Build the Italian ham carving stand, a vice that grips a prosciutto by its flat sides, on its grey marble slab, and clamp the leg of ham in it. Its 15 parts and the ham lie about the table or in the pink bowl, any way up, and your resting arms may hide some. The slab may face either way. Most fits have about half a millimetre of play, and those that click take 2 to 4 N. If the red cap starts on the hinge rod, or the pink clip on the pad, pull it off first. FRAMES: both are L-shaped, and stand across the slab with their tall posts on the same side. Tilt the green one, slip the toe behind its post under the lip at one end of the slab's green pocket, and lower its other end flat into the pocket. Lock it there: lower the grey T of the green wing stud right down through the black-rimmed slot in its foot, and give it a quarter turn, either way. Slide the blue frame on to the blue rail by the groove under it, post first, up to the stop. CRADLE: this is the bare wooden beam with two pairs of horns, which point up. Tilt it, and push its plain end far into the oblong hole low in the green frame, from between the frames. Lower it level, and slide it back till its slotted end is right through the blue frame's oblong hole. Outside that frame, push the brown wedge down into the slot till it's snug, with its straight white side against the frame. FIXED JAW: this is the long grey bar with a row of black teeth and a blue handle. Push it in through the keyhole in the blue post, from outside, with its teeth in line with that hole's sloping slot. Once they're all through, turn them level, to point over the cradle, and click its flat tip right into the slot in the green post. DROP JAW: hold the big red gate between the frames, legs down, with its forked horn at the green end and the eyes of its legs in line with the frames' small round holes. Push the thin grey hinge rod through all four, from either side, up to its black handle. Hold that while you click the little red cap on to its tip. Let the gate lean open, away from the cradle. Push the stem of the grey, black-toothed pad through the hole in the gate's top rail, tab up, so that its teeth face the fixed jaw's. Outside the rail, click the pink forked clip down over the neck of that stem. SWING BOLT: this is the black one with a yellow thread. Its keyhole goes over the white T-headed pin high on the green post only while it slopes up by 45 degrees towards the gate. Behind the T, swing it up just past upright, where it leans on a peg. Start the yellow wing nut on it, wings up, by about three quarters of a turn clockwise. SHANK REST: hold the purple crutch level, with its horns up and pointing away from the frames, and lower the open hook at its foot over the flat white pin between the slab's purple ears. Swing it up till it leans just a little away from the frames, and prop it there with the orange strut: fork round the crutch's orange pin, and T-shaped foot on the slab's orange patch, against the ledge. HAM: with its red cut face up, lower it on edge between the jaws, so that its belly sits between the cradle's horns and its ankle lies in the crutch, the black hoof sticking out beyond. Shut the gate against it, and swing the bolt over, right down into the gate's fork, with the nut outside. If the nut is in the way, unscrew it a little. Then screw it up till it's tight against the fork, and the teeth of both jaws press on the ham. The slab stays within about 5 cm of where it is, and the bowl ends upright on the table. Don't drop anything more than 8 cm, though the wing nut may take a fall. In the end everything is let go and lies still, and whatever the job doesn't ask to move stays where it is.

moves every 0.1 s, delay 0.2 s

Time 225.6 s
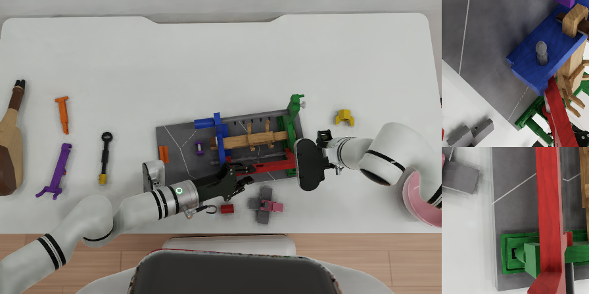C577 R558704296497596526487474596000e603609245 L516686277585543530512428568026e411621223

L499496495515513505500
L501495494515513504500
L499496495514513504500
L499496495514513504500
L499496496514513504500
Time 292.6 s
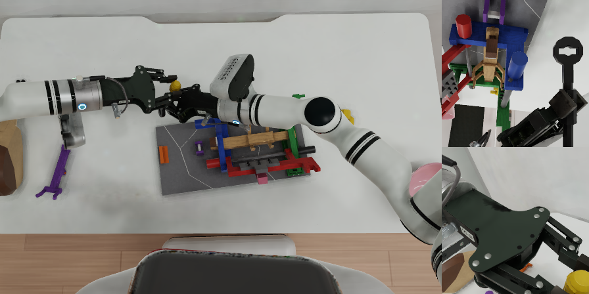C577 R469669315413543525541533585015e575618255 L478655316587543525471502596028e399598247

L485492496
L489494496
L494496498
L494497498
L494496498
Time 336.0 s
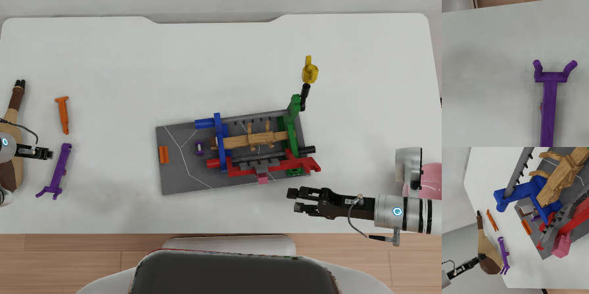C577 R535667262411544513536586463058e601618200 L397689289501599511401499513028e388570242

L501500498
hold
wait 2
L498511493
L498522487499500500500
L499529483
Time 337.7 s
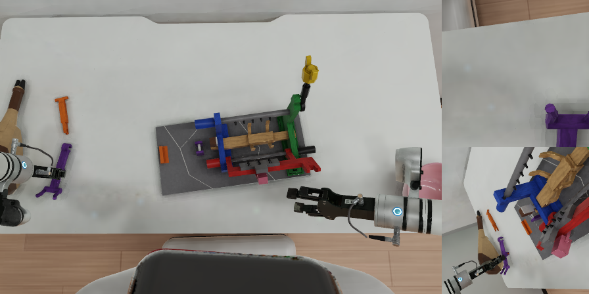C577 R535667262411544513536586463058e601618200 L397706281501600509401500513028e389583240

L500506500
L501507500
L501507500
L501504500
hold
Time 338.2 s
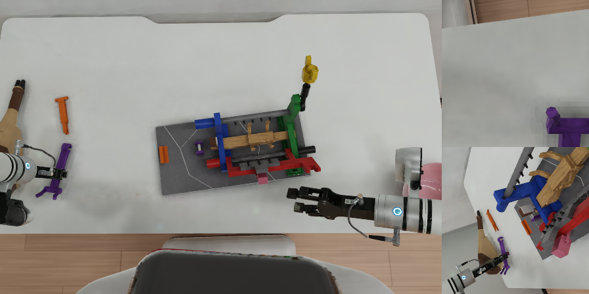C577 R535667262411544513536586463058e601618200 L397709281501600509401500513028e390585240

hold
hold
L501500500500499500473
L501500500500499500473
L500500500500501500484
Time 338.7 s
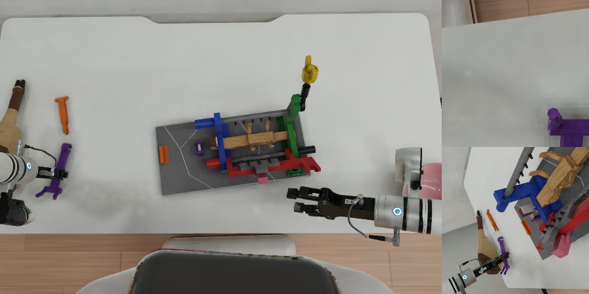C577 R535667262411544513536586463058e601618200 L397710281501600509401500513022e390586240

L500500500500501500486
L501500500500500499486
L501500500500499499486
hold
hold
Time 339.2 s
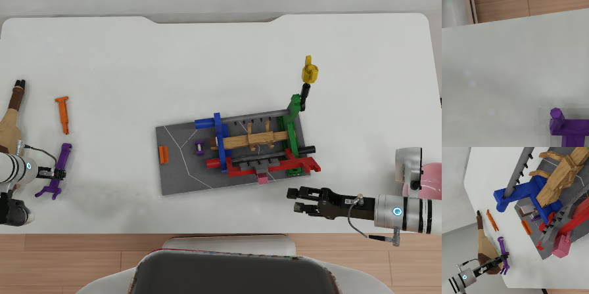C577 R535667262411544513536586463058e601618200 L397710281502600509401500514016e390586240

hold
hold
L508482502500504500490
L516464503500509499490
L525470507500515499490
L529485509500518499490
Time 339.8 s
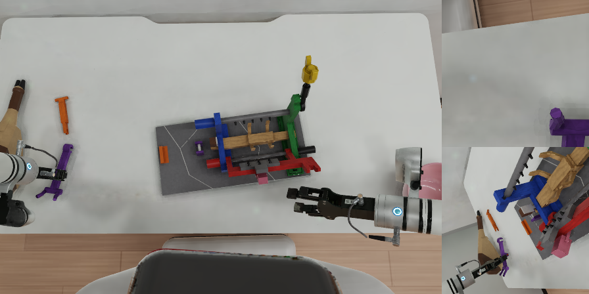C577 R535667262411544513536586463058e601618200 L400706281503600508401502516016e390584240

L524495505500513499490
L525497505501512499490
L530497505500516499490
L525497505500512498490
L525497505501512498490e504505505
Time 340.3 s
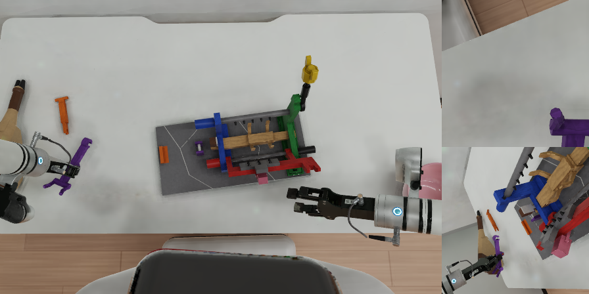C577 R535667262411544513536586463058e601618200 L412700283506600507408503540016e390579244

L530496505501516499490
L526497504501512498490
L526497505501513498490
L530497505501516498490
L526497505501512498490
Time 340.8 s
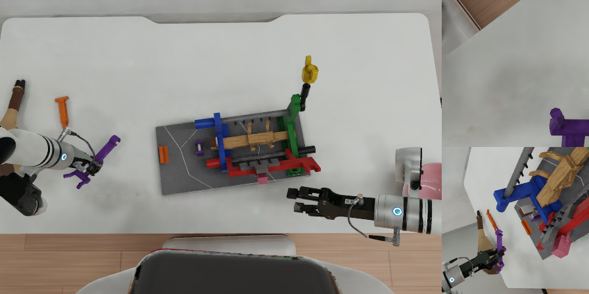C577 R535667262411544513536586463058e601618200 L424698286511599506420505560016e393581248

L525497505501512499490
L530496505502516499490
L526496505502512498490
L526497504501512498490
L531497506502516498490
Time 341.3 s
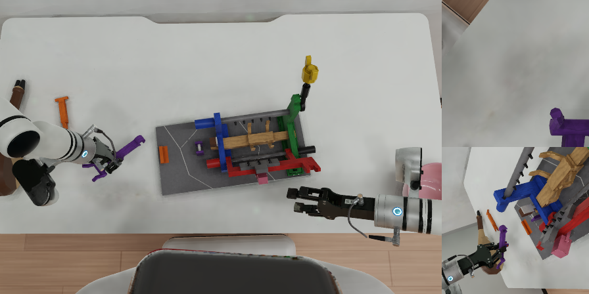C577 R535667262411544513536586463058e601618200 L438697288515599506437505577016e397582253

L526497505502512498490
L524497505502512498490
L530496506502516498490
L525496505501511498490
L523497505502510498490e509507505
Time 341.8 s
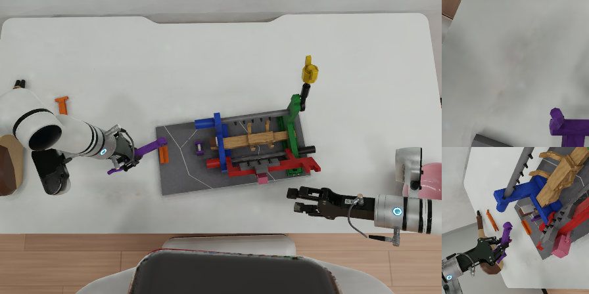C577 R535667262411544513536586463058e601618200 L450696290519598504457504590016e402584258

L522498505502511499490e509507505
L525497504502511498490
L515498502501507499490
L510503502501505499490
L509507502501505499490
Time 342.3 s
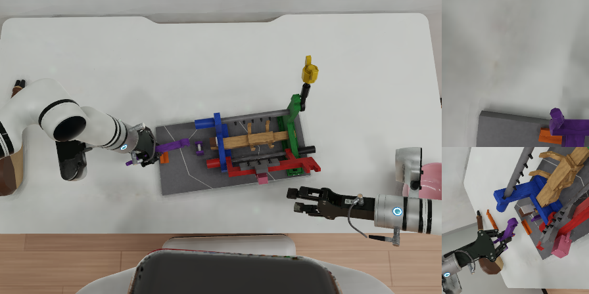C577 R535667262411544513536586463058e601618200 L462694293523597503475503597016e407586261

L510507502501504499490
L508505502501503499490
L507505502501503499490
L506505502501503500490
L506505501501503500490
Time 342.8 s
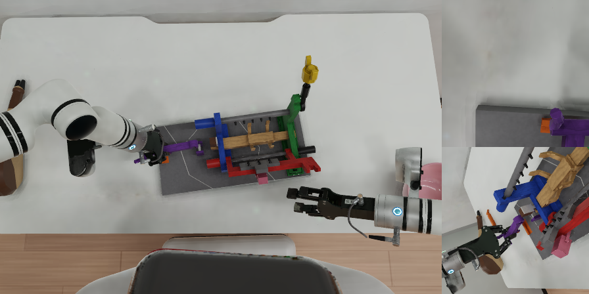C577 R535667262411544513536586463058e601618200 L466697293524597503482502598016e410589262

L506504502501504500490
L504503501
L502501501
hold
hold
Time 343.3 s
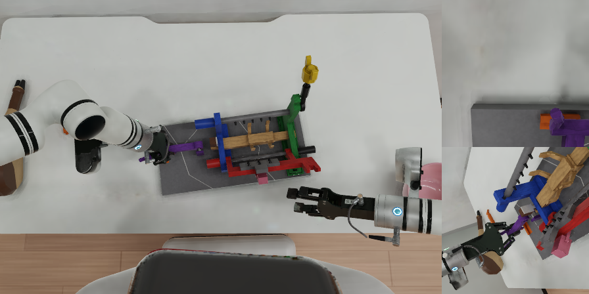C577 R535667262411544513536586463058e601618200 L468699294525597503486501599016e412591263

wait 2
L500500500500500499506
L501500500
L500503500
L500506501
L501508500
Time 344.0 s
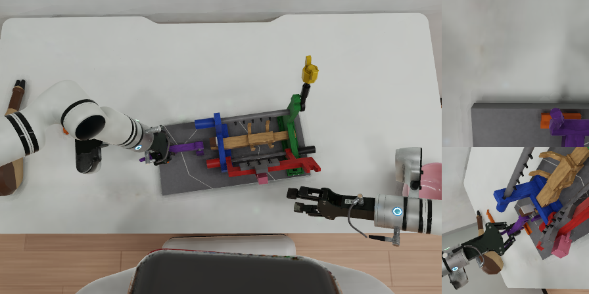C577 R535667262411544513536586463058e601618200 L468699294525597503487501599016e412591263

L501508499
L500508499
L500508499
L499505500
L500502500
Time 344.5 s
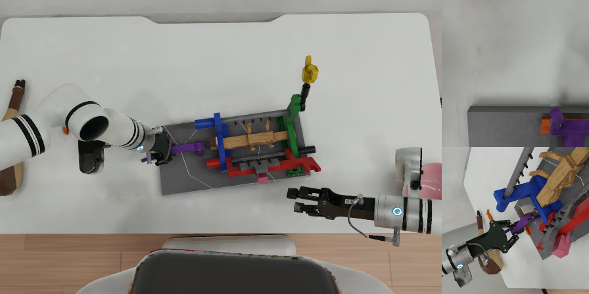C577 R535667262411544513536586463058e601618200 L469703294525597503486501599016e413593263

hold
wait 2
L500503500
L500506500
L500507500
L500507500
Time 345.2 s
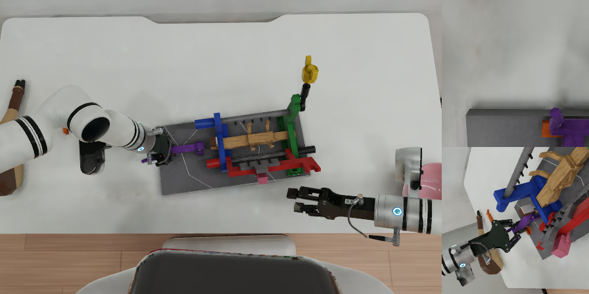C577 R535667262411544513536586463058e601618200 L468704294525597503486501599016e414594263

L500504500
hold
hold
hold
L500500500500500499515
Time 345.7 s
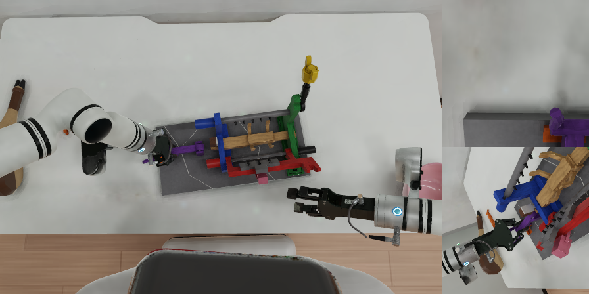C577 R535667262411544513536586463058e601618200 L468706294525597503486501599016e414596262

L500500500500500499515
L500500500500499500511
hold
hold
hold
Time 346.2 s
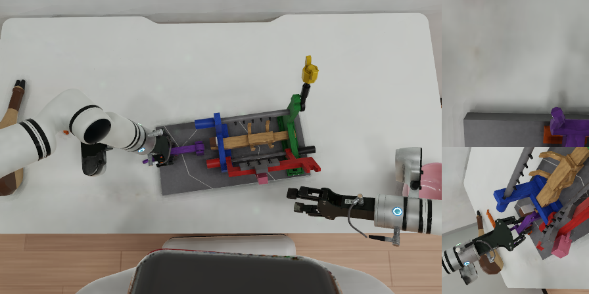C577 R535667262411544513536586463058e601618200 L468706294526597503485501599030e414596262

hold
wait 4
L493481499
L486462498
L478453501501500500500
L475454501501500499500
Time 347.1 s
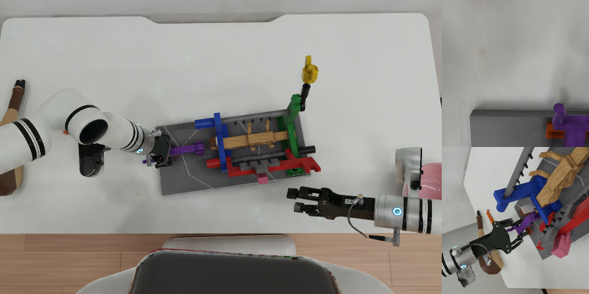C577 R535667262411544513536586463058e601618200 L468702293526596503486501599030e411593262

L472456499
L469458497
L480475499
L491492500
hold
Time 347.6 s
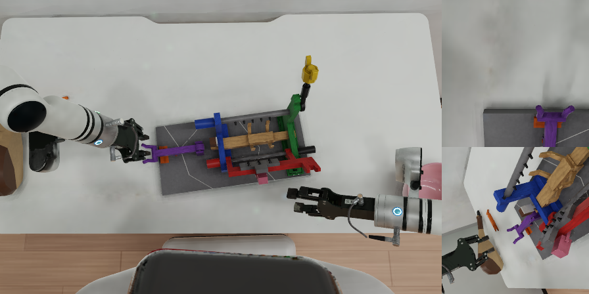C577 R535667262411544513536586463058e601618200 L456680293527596504487500599030e399577257

hold
hold
hold
L497509500500501500529
L494518499500501500529
L492523498499500500519
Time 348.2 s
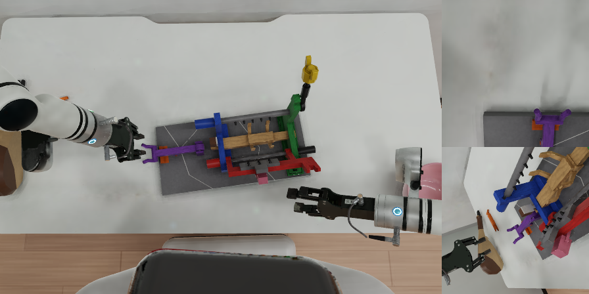C577 R535667262411544513536586463058e601618200 L455680292527596504487500599035e398576256

L492524498
L494524499
L496523498
L498515499
L500513500
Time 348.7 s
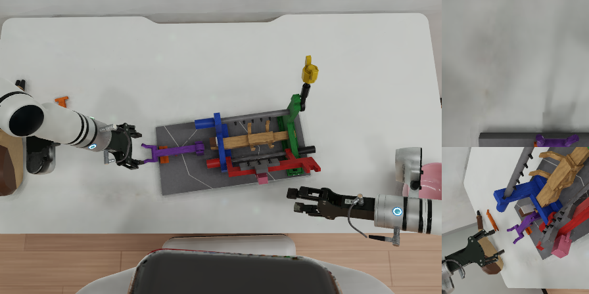C577 R535667262411544513536586463058e601618200 L451690292527596503487501599058e399582255

L501514500
L500514499
L501511499
L501509500
L502508500
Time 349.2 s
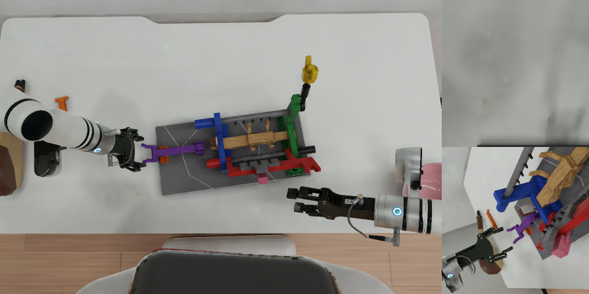C577 R535667262411544513536586463058e601618200 L451696292527596503487501599058e400587255

L501506500
L502506500
L502508500
L501507500
L501504500
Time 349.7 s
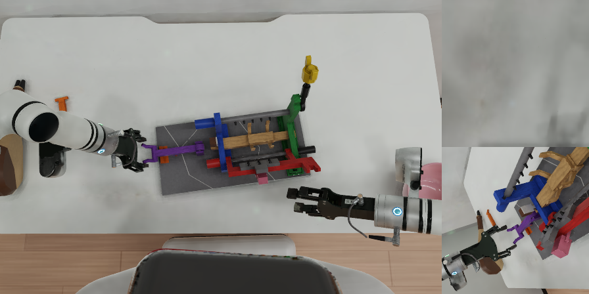C577 R535667262411544513536586463058e601618200 L452699292527596503487501599058e402589255

L500502500
hold
hold
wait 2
L500500500500500500460
L500500500500500500460
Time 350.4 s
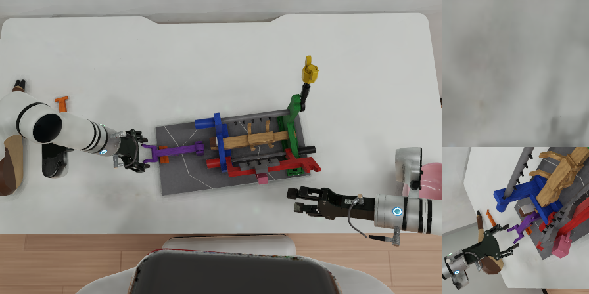C577 R535667262411544513536586463058e601618200 L452701292527596503487501599058e402590255

L500500500500500500460
L500500500500500500460
L500500500500500500460
hold
hold
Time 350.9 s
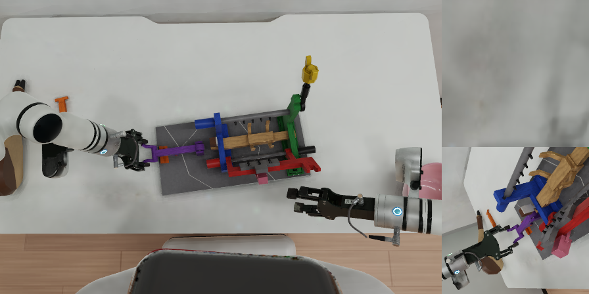C577 R535667262411544513536586463058e601618200 L452701292527596503487501599051e403590256

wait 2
L501494500500500505504
L502487500499500511500
L503482502499502513500
L504482503499503513500
L507480503499502515500
L509478503498502518500
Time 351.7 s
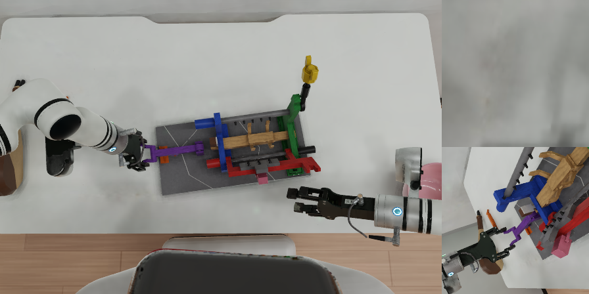C577 R535667262411544513536586463058e601618200 L453697291514599501485502599051e408585262

L514475504499503512500
L518473503500502506500
L522472503500501498500
L526472504501501494500e498491501
L530475504501500492500e497494500
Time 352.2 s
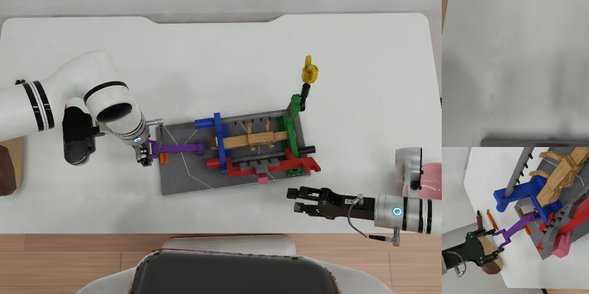C577 R535667262411544513536586463058e601618200 L458685292494600498486501599052e421578272

L534477504501501491500
L538480505502501491500
L542482506502501490500
L544488505502501490500
L544492504501500490500
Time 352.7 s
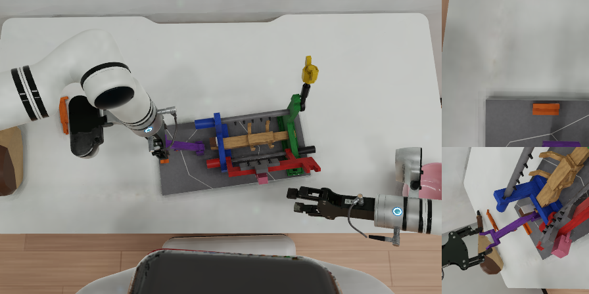C577 R535667262411544513536586463058e601618200 L471675294505600500486501599052e422575273

L543497503501500490500
L538501503500500492500
L523502500500501496500
L518504500500501496500
L519504501500500496500
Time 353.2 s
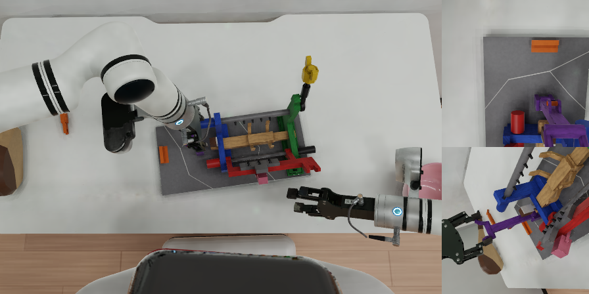C577 R535667262411544513536586463058e601618200 L490672298520598502487500599052e427577274

L519505501500500496500
L515504500500500497500
L512504500
L509504500500500498500
L508504500e502508499
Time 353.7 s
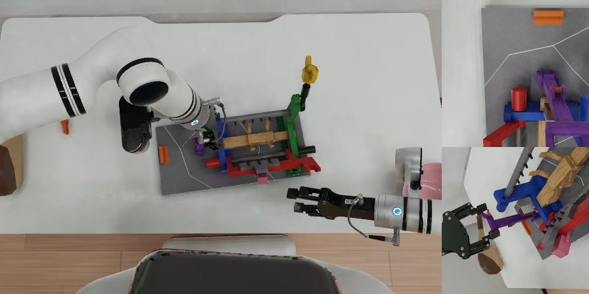C577 R535667262411544513536586463058e601618200 L498674298526597503487501599052e430580275

L507504500500500498500
L507504500
L506504500500500498500
L505503500
L502502500
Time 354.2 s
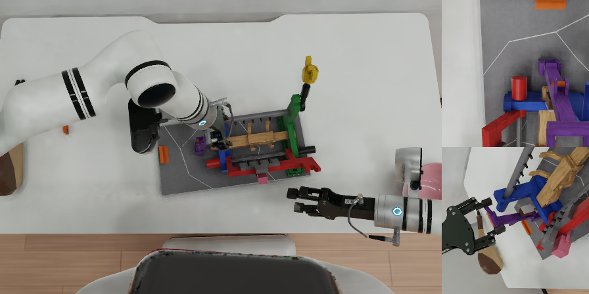C577 R535667262411544513536586463058e601618200 L502675299529596503487501599052e432583274

hold
hold
hold
L500500499500500500514
L500500499500500500509
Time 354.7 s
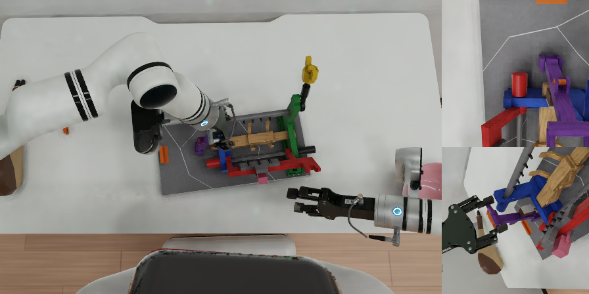C577 R535667262411544513536586463058e601618200 L503676299530595503487501599051e432584274

L499500499500500500507
hold
hold
hold
hold
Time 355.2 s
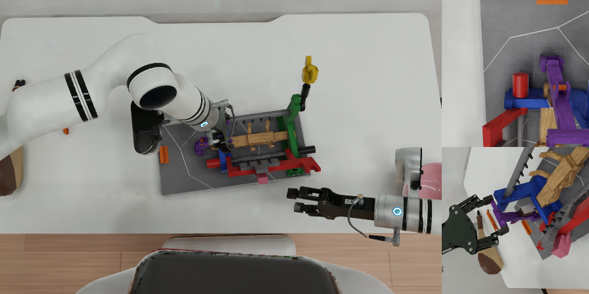C577 R535667262411544513536586463058e601618200 L503676299530595503487501599058e431583274

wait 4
L487483500502503501500
L473466500504506502500
L464477504506509504500
L462497504508512505500
L469506501506509504500
L471508502506509504500
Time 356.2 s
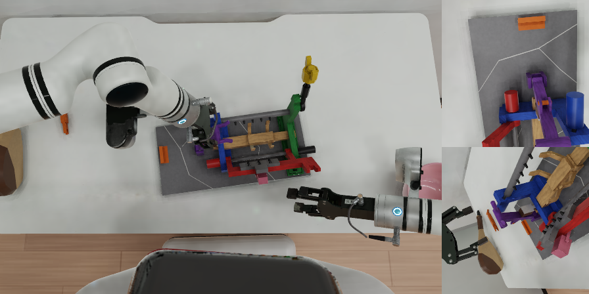C577 R535667262411544513536586463058e601618200 L493668299527596506498494600059e423577273

L469510503507512505500
L471509502506510505500
L472508503506509504500
L469510503507512505500
L471509502506510505500
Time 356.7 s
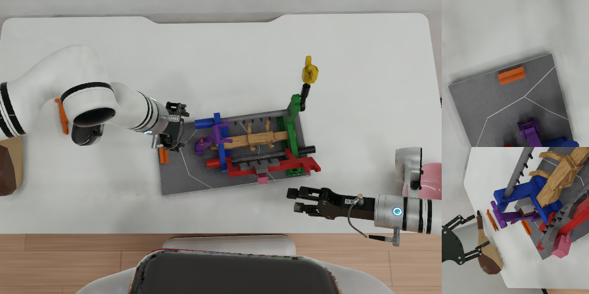C577 R535667262411544513536586463058e601618200 L478673299520597513518483597059e414576269

L472508502505510505500
L469509503506512505500
L471509502505509505500e485503488
L471509501505509506500
L469510502506511506500
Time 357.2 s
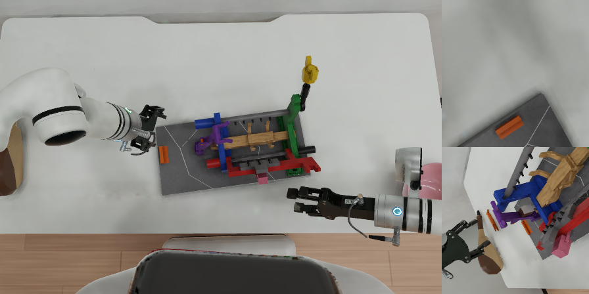C577 R535667262411544513536586463058e601618200 L462678301514597520539476589059e406576264

L472509502505509506500
L471509502505509506500
L470510502505513507500
L471509501504510506500
L472509502504509506500
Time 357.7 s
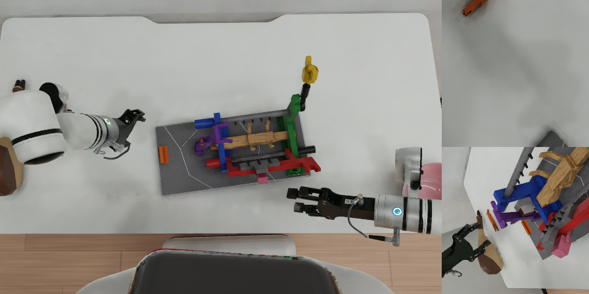C577 R535667262411544513536586463058e601618200 L448682301508596527558474577059e400576258

L468510503505511507500
L471509501504509507500
L470509503504509507500e489508484
L468510503504512508500e488509482
L470510501503508507500
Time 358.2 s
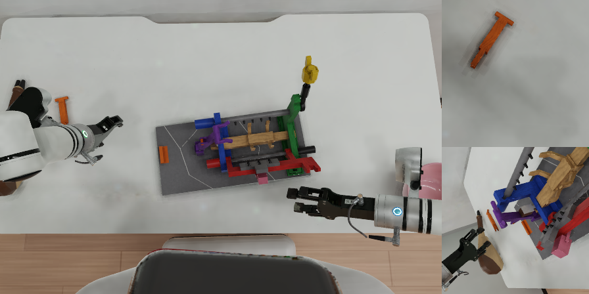C577 R535667262411544513536586463058e601618200 L434687302502594533574477563059e395576252

L471510501503508507500
L468510503504511508500
L469509501503509508500
L470509502503509508500e493509484
L471509503503510508500e493512483
